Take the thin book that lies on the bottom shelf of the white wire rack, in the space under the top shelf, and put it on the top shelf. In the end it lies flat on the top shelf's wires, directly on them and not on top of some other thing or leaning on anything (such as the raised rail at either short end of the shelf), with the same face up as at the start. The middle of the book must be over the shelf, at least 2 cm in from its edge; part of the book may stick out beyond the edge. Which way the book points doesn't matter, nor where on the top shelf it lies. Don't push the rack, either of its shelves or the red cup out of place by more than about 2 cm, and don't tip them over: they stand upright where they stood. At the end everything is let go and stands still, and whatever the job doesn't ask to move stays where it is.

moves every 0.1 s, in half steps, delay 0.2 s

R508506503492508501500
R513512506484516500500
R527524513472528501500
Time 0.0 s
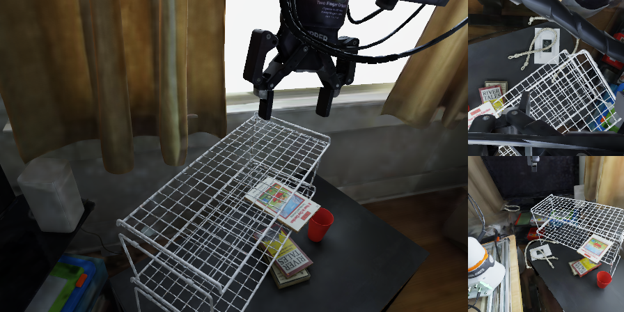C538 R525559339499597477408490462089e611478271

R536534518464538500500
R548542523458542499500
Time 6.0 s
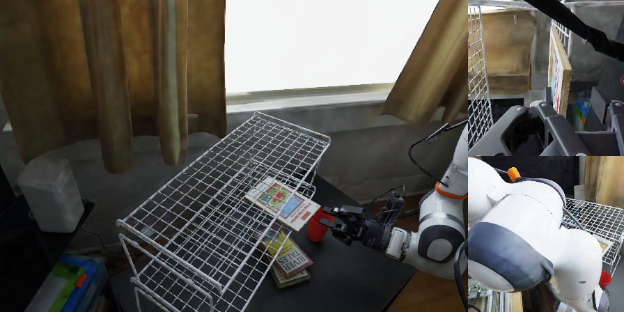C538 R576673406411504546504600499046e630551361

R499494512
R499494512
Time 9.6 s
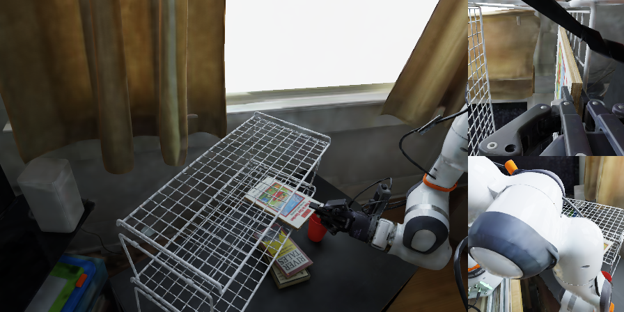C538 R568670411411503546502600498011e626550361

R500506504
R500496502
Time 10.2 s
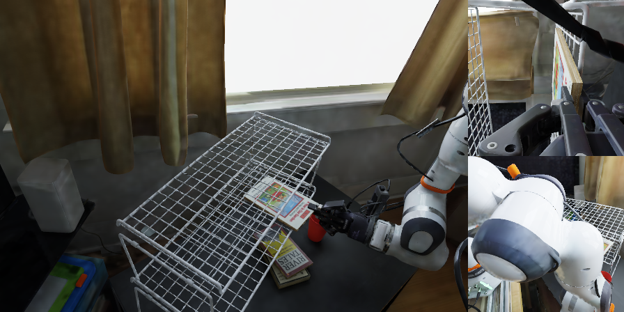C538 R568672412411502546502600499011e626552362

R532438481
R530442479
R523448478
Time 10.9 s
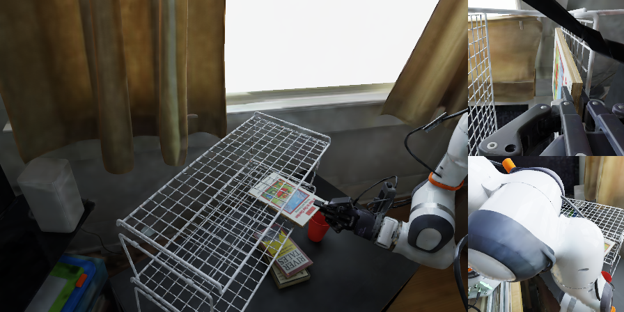C538 R571668412412503548503600499011e628547361

R504476484
R504478486
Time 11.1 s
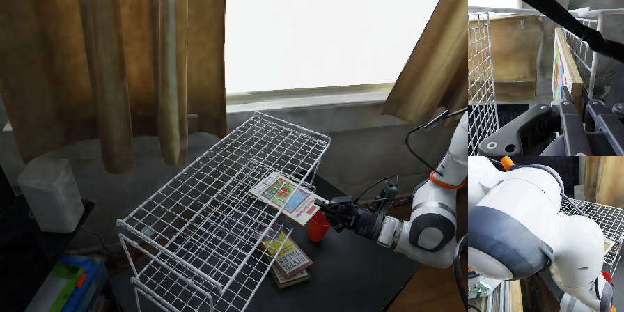C538 R571667411412503548503600499011e628547361

R504478486
R505480491
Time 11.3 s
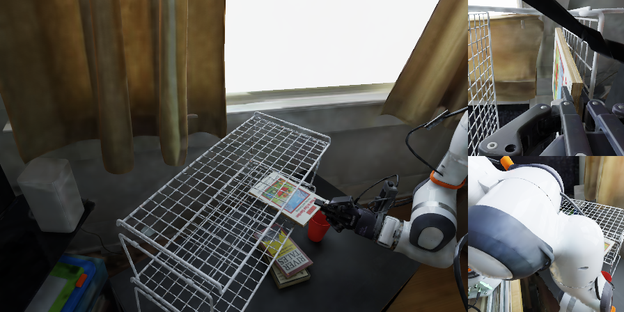C538 R571667411412503547502600499011e628546361

R505482492
R505484492
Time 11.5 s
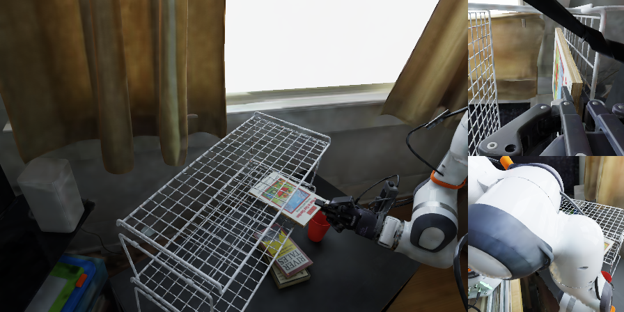C538 R571666410412502547502600499011e628546360

R503484492
R503486494
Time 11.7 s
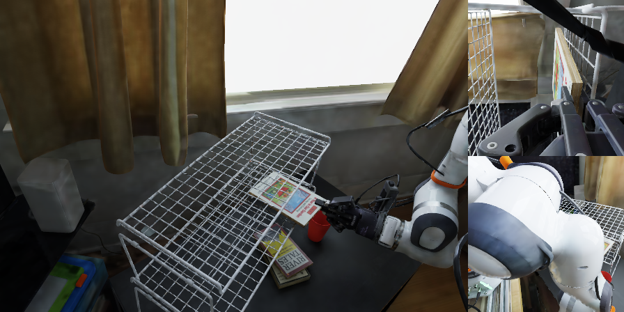C538 R571666410412502547502600499011e628546360

R502490496
R502494498
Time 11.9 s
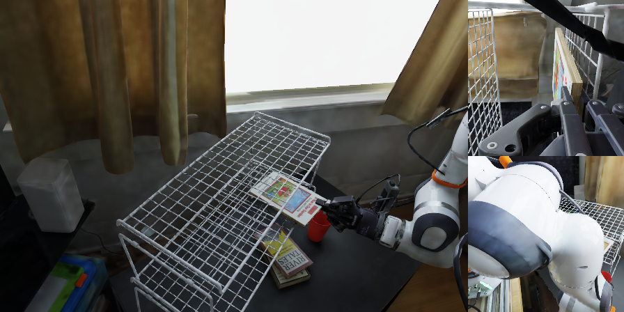C538 R572665410412502547502600499011e628545360

R500496498
hold
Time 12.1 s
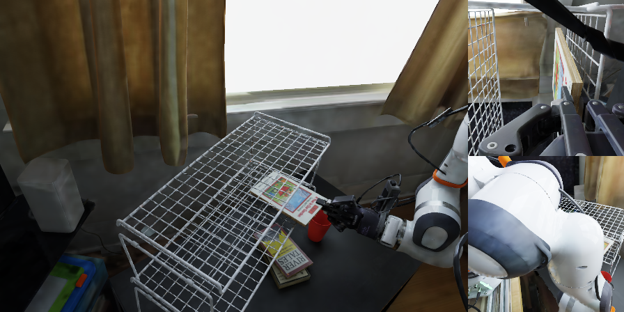C538 R572665410412502547502600499011e628545360

hold
R521488488
R541478476
R564468465498498498490
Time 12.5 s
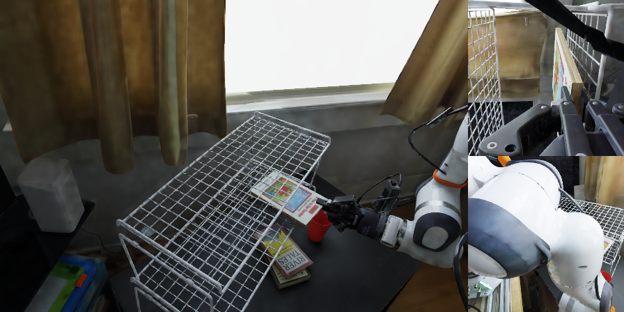C538 R572664409411502546502600499011e628544360

R577462458
R579458456
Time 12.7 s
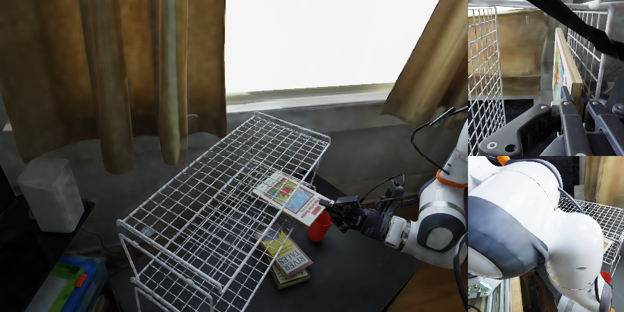C538 R574663407411502546502600499011e629543360

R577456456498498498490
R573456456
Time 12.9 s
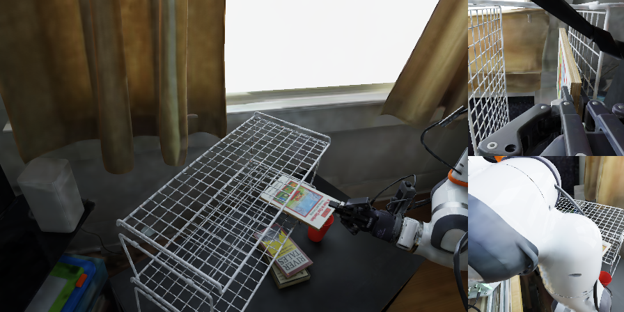C538 R581661404411502545502600499010e632540358

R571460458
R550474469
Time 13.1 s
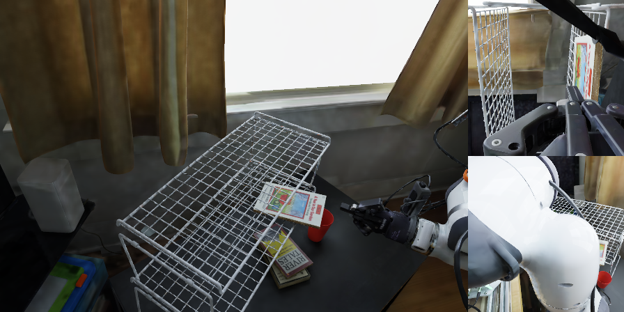C538 R587657400411502545502600499001e635537357

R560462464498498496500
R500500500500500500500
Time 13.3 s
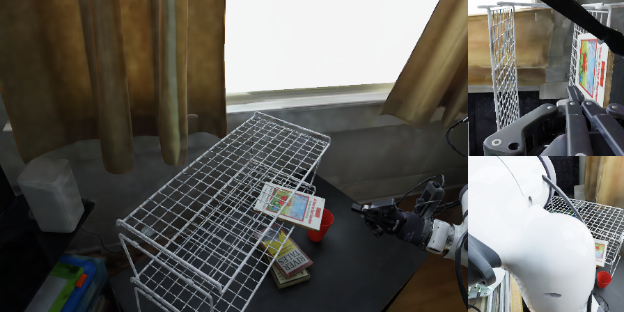C538 R593654397410502544502600498000e637534355

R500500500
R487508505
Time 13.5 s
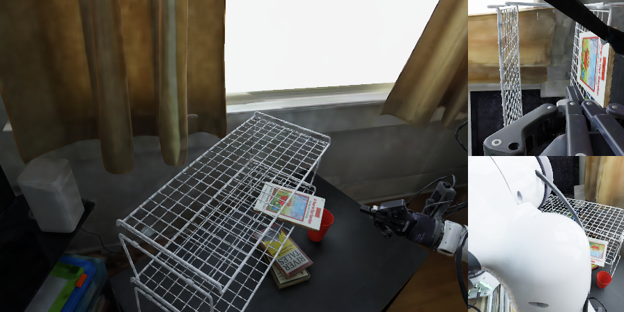C538 R597652395410503544502600498000e639532354

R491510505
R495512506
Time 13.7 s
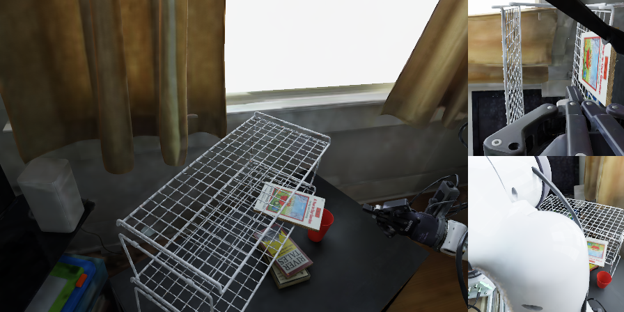C538 R597651394410502544502600498000e639532353

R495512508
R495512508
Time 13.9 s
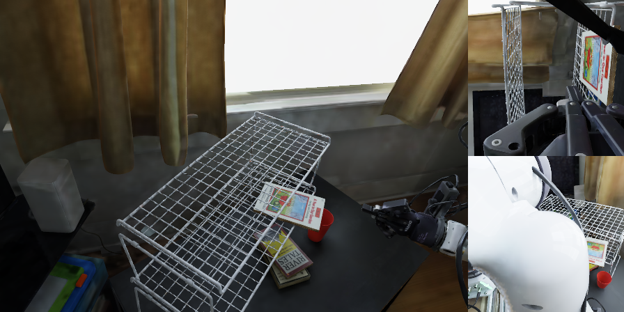C538 R596651394410502544501600498000e639532353

R485532510500500498540
R472552515500498498540
R460576520500498498540
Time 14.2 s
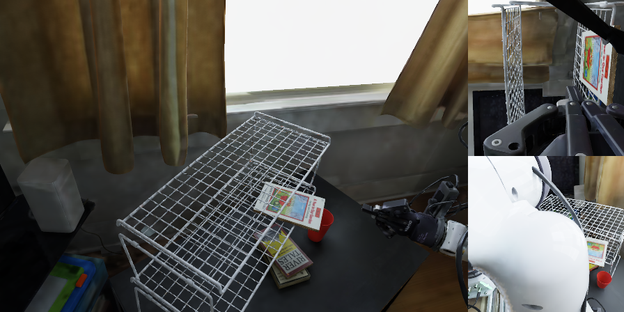C538 R596651394410502544501600498003e639532353

R453598525500498496534
R451614529503498494529
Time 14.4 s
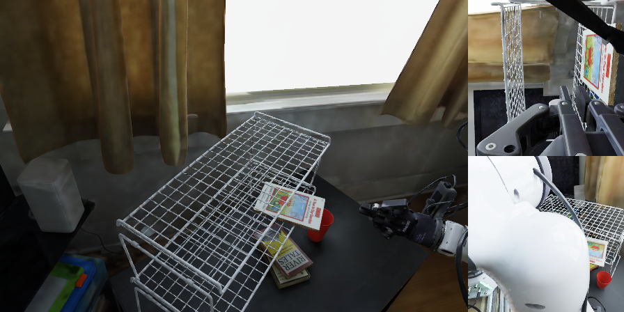C538 R595651394410501543500600498018e639533354

R449620529503498494519
R448612531503498494512
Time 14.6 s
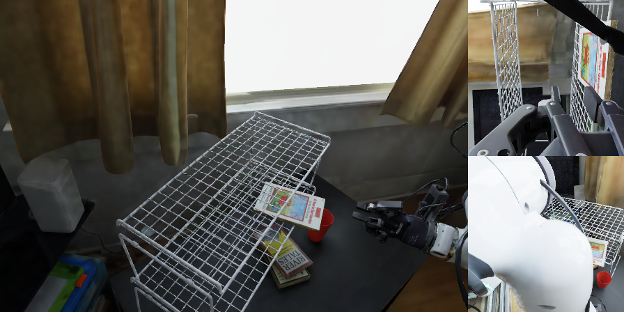C538 R591656395410501543500600497037e638537355

R446602532505500494500
R446580534505500492500
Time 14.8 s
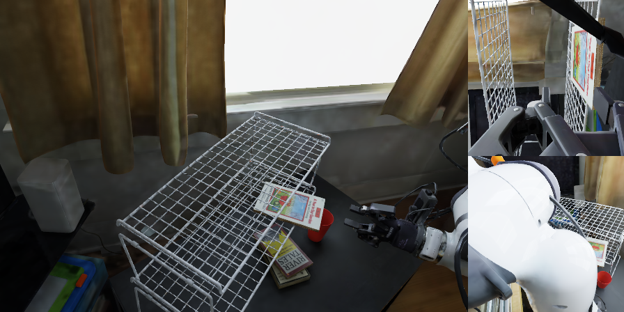C538 R588661396409501542499600497051e638542357

R446564536505500492500
R446550536503500492500
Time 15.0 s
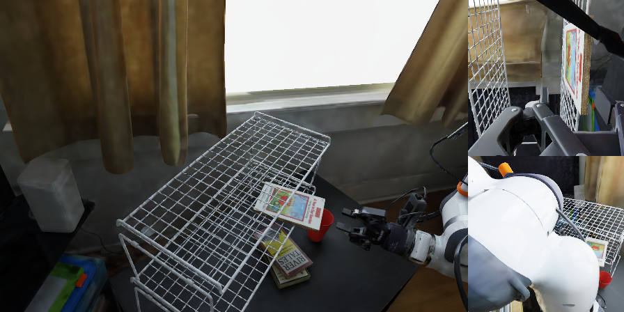C538 R584666397409500541499600497054e636547358

R445540538503502492500
R446536536503502492494
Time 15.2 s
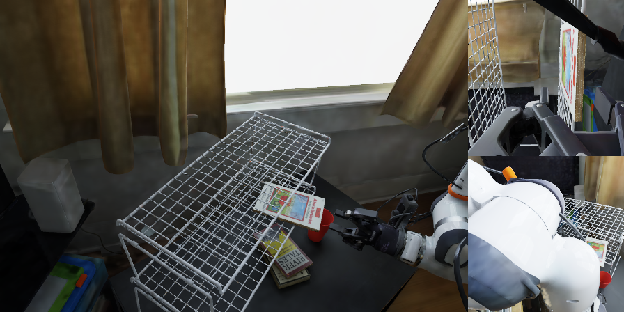C538 R580669399409500541499600498054e635550359

R444536536501502492494
R444536534501502492482
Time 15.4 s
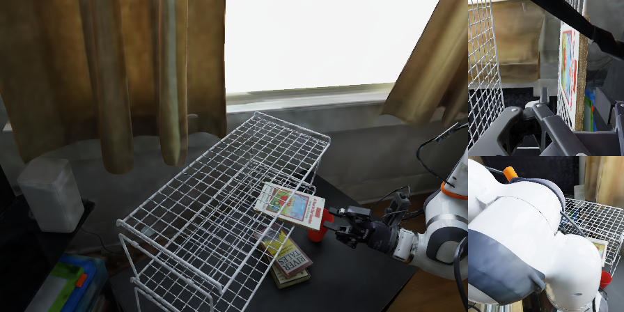C538 R576669401409500541499600498053e633550360

R444536534501502492486
R459536528501502494489
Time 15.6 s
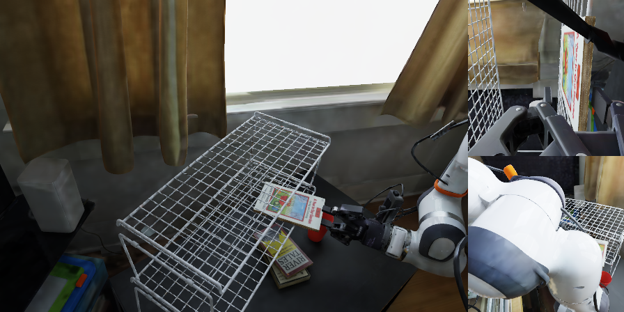C538 R573669403409500541499600499046e632550360

R474534519499504494500
R488534515499504494467
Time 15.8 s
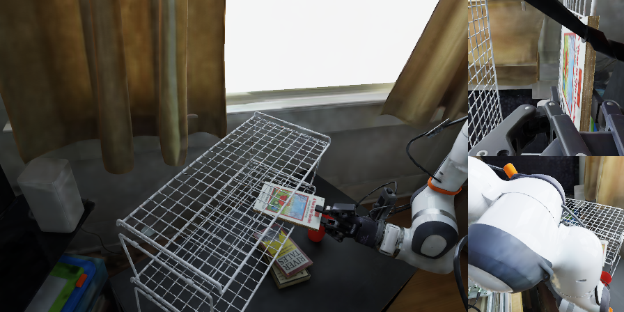C538 R569669405409500540500600499034e630550361

R494534513499504494467
R494532513499504494468
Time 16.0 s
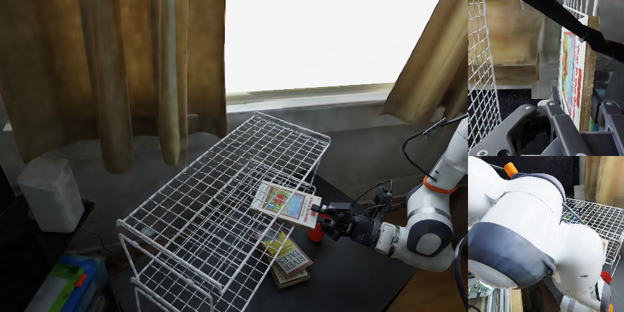C538 R567669405408500540500600499033e629550361

R494530513499504494477
R494530513498504496487
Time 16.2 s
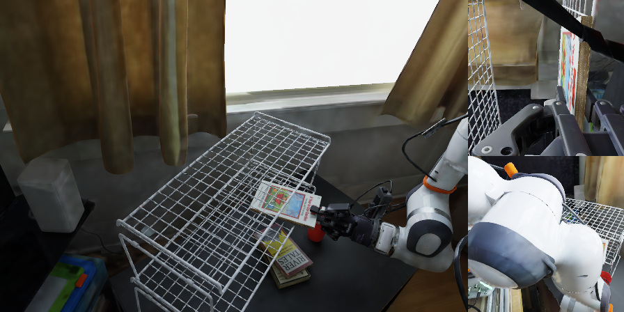C538 R567670405408500540500600499018e629551361

R494528513500504496490
R494528513500504496490
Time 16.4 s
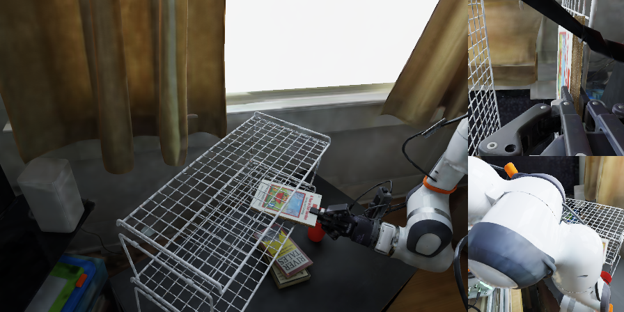C538 R567670405408501540500600499011e629551361

R494528513500504496490
R494528513
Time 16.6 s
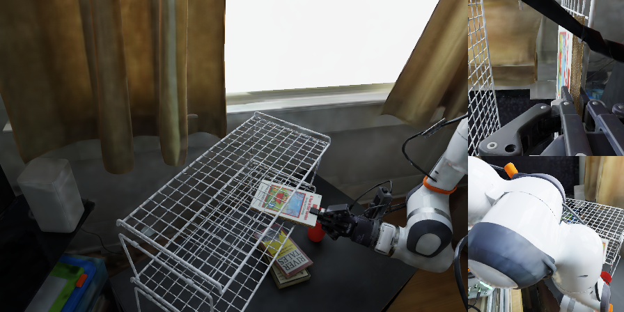C538 R567670405409501540500600499011e629551361

R494526513
R493524511
R493520507
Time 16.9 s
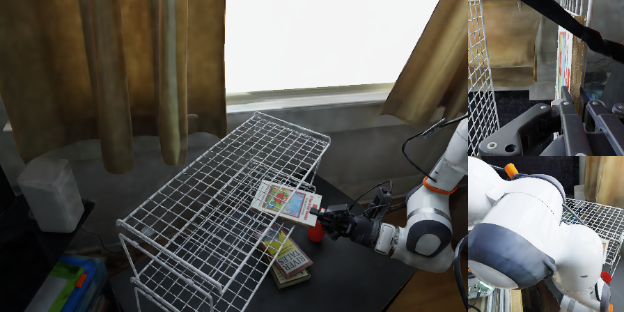C538 R567671406409501541501600499011e629551361

R495510506
R496502504
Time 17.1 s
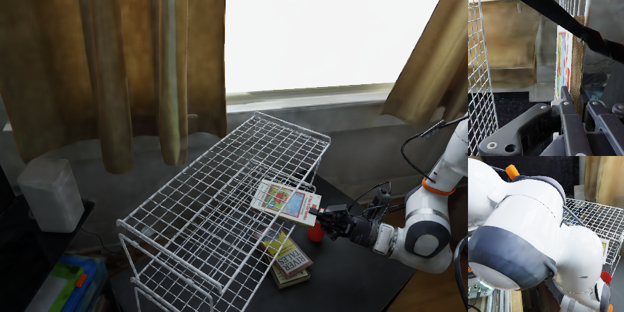C538 R567671406409501542500600499011e629552361

R502488500
R508476499
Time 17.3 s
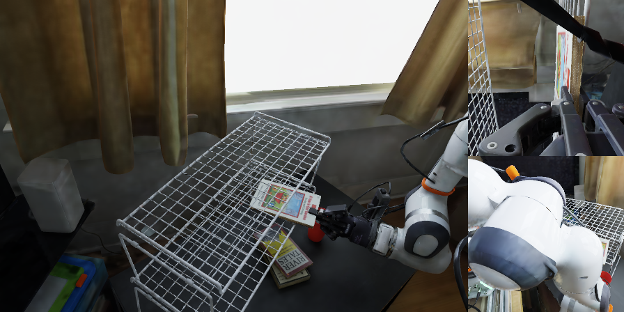C538 R567671406409501542500600499011e629552361

R519466494
R528456487
R526462487
R520468486
